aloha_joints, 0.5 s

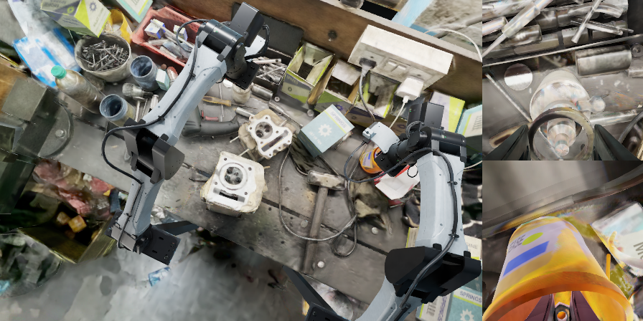R joints 10 141 130 -75 3 -57, 488 -230 63, 8 -4 -100, 92 -39 9, 13. L joints -9 139 141 -78 0 0, 517 231 135, 25 -4 -97, -15 -99 0, 42. Camera 184 74 844, 17 8 -98, 42 -91 0
[-0.154, 2.422, 2.468, -1.356, 0.001, 0.000, 0.42, 0.182, 2.456, 2.272, -1.312, 0.050, -0.991, 0.13]

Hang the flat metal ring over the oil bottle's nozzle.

[-0.154, 2.422, 2.468, -1.356, 0.001, 0.000, 0.54, 0.182, 2.456, 2.271, -1.308, 0.050, -0.991, 0.28]
